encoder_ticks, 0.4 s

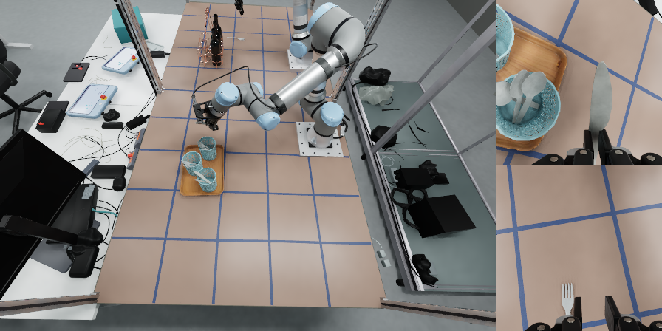R joints 55 -74 85 -85 -97 -205, 487 -594 221, -34 6 -94, 17 99 0, 25. L joints -59 -99 -105 -53 63 3, 624 453 219, 37 -29 -88, 33 -84 42, 10. Camera 449 1137 1026, -3 -49 -87, -100 -1 4
2672,1208,3017,1081,941,-285,25,1378,919,854,1441,2766,2084,10

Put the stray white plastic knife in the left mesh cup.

2672,1208,3017,1081,941,-285,25,1503,871,923,1511,2791,2391,0
